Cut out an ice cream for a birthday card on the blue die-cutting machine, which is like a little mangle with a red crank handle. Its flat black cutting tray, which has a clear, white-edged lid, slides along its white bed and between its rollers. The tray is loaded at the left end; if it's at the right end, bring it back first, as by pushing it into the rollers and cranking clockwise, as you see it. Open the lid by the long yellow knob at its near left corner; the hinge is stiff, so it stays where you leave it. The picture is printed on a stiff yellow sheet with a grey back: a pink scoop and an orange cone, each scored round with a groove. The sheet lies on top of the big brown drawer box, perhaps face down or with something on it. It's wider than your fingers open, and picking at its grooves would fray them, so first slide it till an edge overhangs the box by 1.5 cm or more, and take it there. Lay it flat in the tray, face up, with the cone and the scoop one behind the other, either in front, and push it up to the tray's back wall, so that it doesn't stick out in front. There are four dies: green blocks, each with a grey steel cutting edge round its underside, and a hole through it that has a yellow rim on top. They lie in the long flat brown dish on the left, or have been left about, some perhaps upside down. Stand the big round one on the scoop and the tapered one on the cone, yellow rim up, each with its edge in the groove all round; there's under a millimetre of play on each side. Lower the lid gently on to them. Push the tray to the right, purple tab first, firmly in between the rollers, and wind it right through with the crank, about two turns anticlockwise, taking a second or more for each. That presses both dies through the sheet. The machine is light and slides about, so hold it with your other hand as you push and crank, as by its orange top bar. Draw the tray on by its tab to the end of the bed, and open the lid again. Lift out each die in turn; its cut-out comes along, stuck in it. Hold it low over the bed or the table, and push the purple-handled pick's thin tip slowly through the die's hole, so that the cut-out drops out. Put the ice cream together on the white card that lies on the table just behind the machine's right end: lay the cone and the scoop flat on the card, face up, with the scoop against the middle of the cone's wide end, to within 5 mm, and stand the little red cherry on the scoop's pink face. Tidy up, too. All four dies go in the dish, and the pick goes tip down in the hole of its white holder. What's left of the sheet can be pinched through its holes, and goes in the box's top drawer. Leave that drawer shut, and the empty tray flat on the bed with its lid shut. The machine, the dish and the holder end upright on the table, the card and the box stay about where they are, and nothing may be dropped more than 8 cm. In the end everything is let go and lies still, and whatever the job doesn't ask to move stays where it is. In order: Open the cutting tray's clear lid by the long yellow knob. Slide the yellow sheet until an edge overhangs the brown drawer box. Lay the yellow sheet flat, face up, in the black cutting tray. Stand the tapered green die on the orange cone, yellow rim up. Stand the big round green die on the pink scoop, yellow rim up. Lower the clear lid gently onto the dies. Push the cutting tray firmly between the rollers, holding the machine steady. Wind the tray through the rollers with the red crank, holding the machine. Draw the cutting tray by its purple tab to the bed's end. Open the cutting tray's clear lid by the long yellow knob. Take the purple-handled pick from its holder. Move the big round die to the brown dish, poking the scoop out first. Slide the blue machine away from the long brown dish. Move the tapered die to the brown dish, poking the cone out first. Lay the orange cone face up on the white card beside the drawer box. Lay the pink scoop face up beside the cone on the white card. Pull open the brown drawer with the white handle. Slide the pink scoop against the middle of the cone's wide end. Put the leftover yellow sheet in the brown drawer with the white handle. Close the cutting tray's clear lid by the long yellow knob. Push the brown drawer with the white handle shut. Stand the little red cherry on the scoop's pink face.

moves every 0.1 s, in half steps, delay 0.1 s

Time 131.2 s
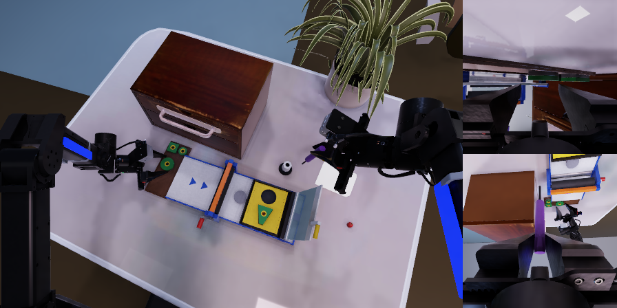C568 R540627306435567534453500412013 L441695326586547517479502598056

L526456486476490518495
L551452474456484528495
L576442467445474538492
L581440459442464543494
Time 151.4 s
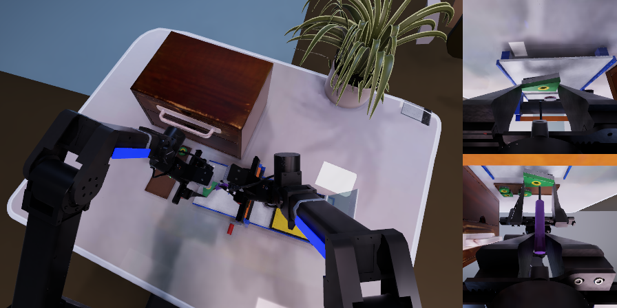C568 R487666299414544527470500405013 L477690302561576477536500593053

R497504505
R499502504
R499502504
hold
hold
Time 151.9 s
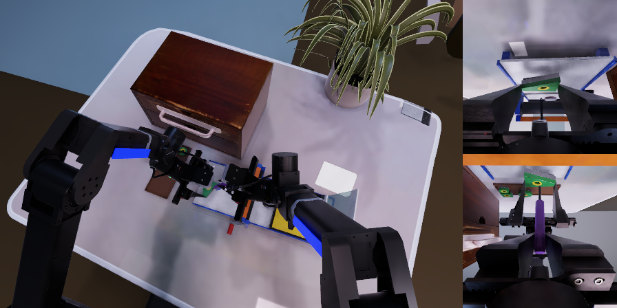C568 R486666299414544527470500405013 L476690302561576477536500593053

hold
hold
hold
hold
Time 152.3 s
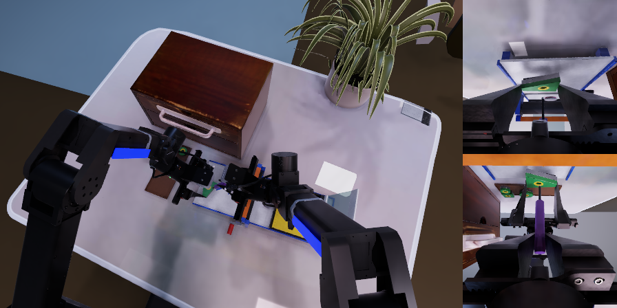C568 R486666300415544528469501405013 L476690302561576476536500593053

R495504504
R489508505
R488512504
R491514503
R495514504
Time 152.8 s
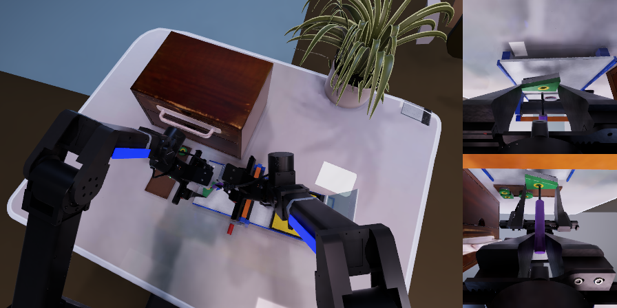C568 R484668300415544528469500405013 L476690302561576476536500593053

R495512504
R494514501
R494516501
R496514502
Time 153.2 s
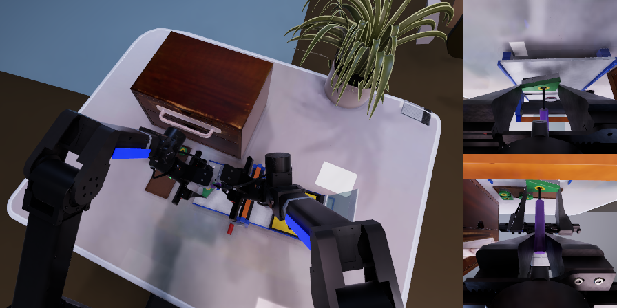C568 R483670301414544528470501405013 L477691302560576476537500593053

R496514502
R496514502
R496512502
R497508501
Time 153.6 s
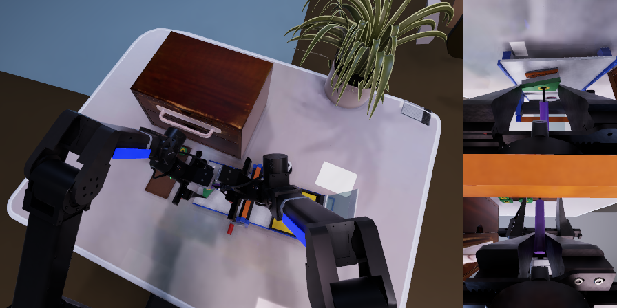C568 R482673301415544528469501405013 L477691302560576476537500593053

hold
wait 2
R506492499
R508484498 L499498502
R513472495
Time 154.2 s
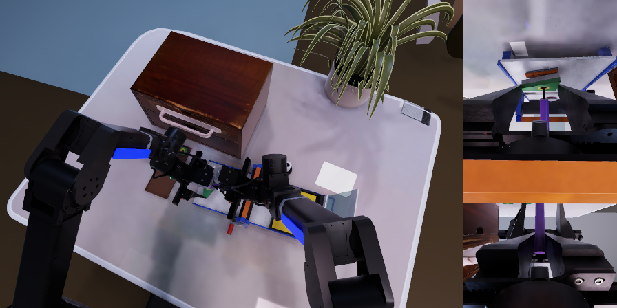C568 R482673301415544528469500405013 L477691302560576476537500593053

R519462494
R523458491
R522456489
R526458486 L491480503
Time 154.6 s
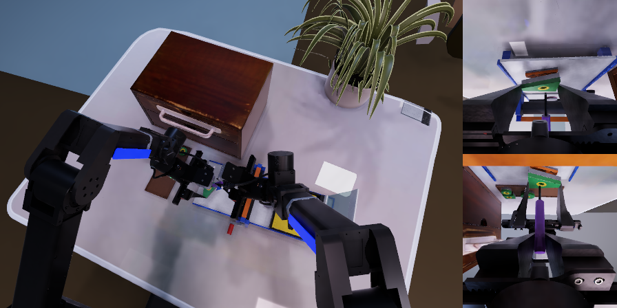C568 R485667301415545529468501405013 L477691302561576476537500593053

R528458483 L484462506
R541450489496502499490 L478462507
R550440498494506498490 L478476504
R567434519490520490490 L456492504499494502490
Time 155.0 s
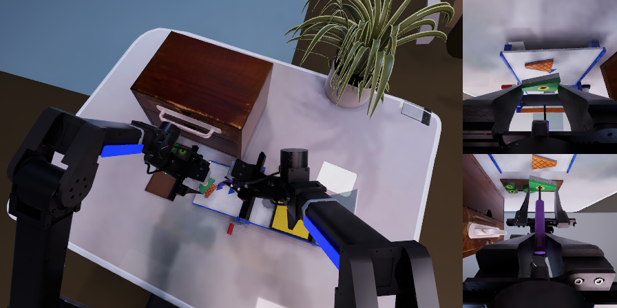C568 R492658300416546529467500406013 L474685304561576477536499593053

R582432539487530484490 L436500509500488500490
R593442551483540479490 L404512520500482500490
R598456552480542479490 L391518525501482498490
R599476550479544478490 L384522525501482498490
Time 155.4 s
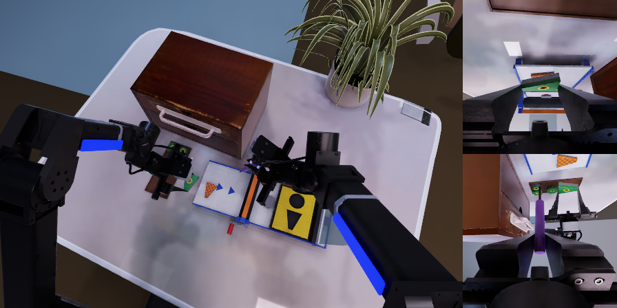C568 R509646309431558543446498416013 L457685308562576484526499597053

R600486551479544478490 L384524518498482499490
R596516551480542479490 L408522510498484499490
R594544547479540481490 L432518507498488499490
R582580536481536482490 L464520502
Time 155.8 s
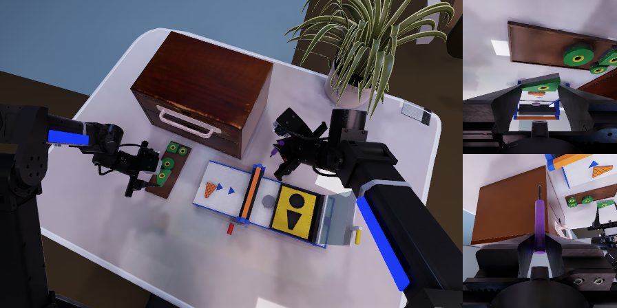C568 R525645319450570551428498431013 L439688311564577491514499599053

R571592534484532484490 L482524498
R550588527491522489490 L493534495
R536574522496514492490 L497540493
R519550515499508497490 L501538496
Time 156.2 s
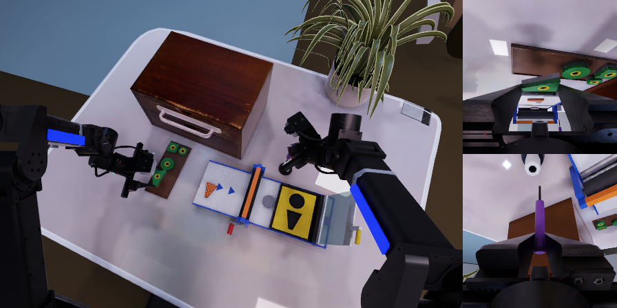C568 R537665324466579550416499445013 L435694311564576491514500599053

R510536510 L501532498
R505516506 L503524499
R505504503 L504520498
L503514495
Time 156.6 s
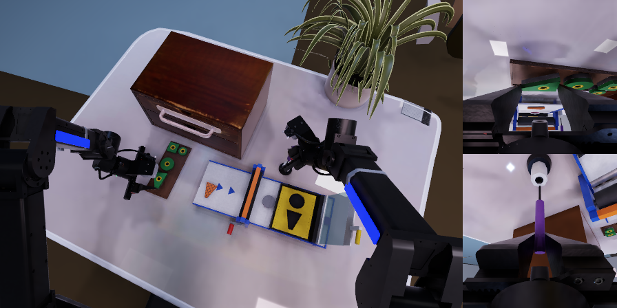C568 R538669325467579552415500447013 L435698312564576491514499599053

L502510497
L502506497
L502506494
L502506494497498501514
